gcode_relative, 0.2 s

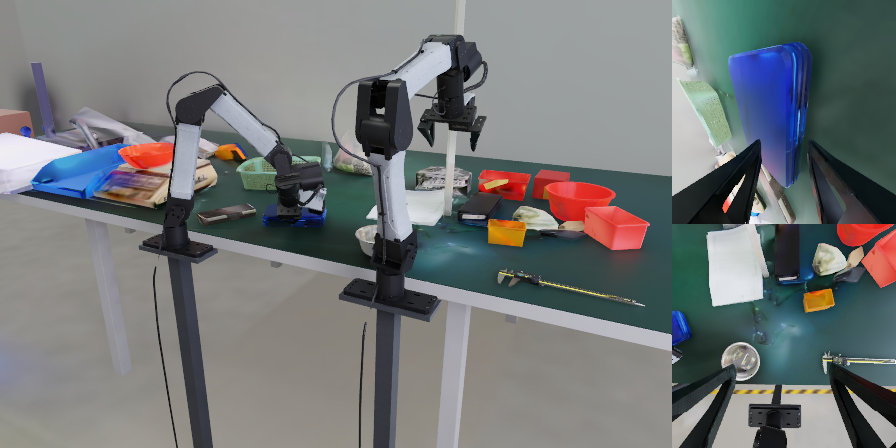R 273 -352 299, 45 3 -89, 2 -100 -2, 98. L 272 109 48, 61 29 -73, -67 -30 -68, 51. Camera -938 -675 559, 83 44 -36, 46 -89 -1

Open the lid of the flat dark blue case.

T2 G91 G1 X-0.5 Y-0.4 Z0.4 A-0.2 B-0.1 C-0.2 S49.6
